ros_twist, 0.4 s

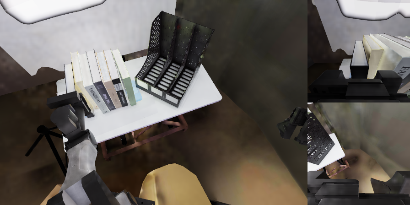R 337 -247 218, 75 -1 -66, -1 -100 0, 73. L 341 527 135, 85 47 -22, 48 -88 0, 29. Camera 93 168 744, 44 8 -90, 19 -98 0

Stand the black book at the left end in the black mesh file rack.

right_twist: {linear: {x: 0.000, y: 0.000, z: 0.000}, angular: {x: 0.00, y: 0.00, z: 0.00}}
right_gripper: {position: 0.073}
left_twist: {linear: {x: -0.008, y: -0.004, z: 0.000}, angular: {x: 0.00, y: 0.00, z: 0.00}}
left_gripper: {position: 0.000}
